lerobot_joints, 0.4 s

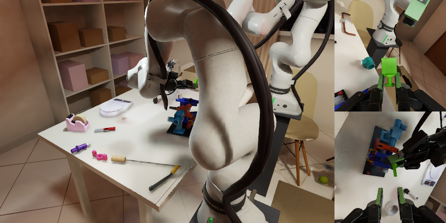R joints 47 -21 8 -144 -2 149 -68, 315 -53 330, 32 32 -89, 73 52 45, 24. L joints -19 25 -11 -114 -70 96 110, 348 8 233, -62 -75 -22, -74 46 49, 17. Camera -104 936 642, 49 -73 -48, -83 -55 -1
{"right_j1.pos": 46.6, "right_j2.pos": -21.1, "right_j3.pos": 8.2, "right_j4.pos": -143.7, "right_j5.pos": -2.4, "right_j6.pos": 149.3, "right_j7.pos": -67.8, "right_grip.pos": 28, "left_j1.pos": -18.8, "left_j2.pos": 25.4, "left_j3.pos": -10.7, "left_j4.pos": -114.1, "left_j5.pos": -70.1, "left_j6.pos": 95.9, "left_j7.pos": 110.5, "left_grip.pos": 20}

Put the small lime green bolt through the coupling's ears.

{"right_j1.pos": 48.1, "right_j2.pos": -16.6, "right_j3.pos": 7.3, "right_j4.pos": -141.4, "right_j5.pos": -1.9, "right_j6.pos": 151.6, "right_j7.pos": -72.9, "right_grip.pos": 28, "left_j1.pos": -18.8, "left_j2.pos": 25.4, "left_j3.pos": -10.7, "left_j4.pos": -114.1, "left_j5.pos": -70.1, "left_j6.pos": 95.9, "left_j7.pos": 110.5, "left_grip.pos": 0}
